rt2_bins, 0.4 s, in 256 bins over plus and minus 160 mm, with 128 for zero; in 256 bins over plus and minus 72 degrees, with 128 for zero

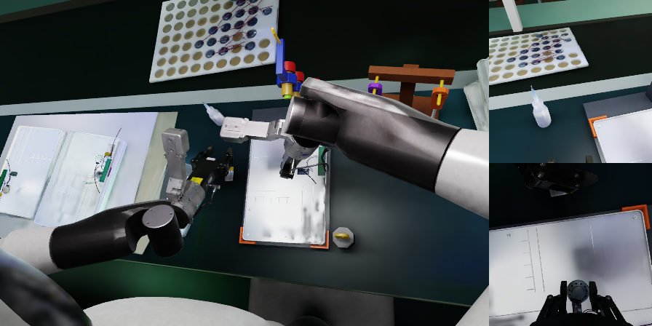R 379 -4 54, 3 41 -91, 99 -12 -2, 28. L 402 156 68, 82 -6 -57, -12 -99 -6, 41. Camera 145 -199 773, 29 36 -89, 11 -93 -34

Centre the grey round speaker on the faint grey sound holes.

0 159 106 120 122 127 119 255 94 135 116 125 132 149 109
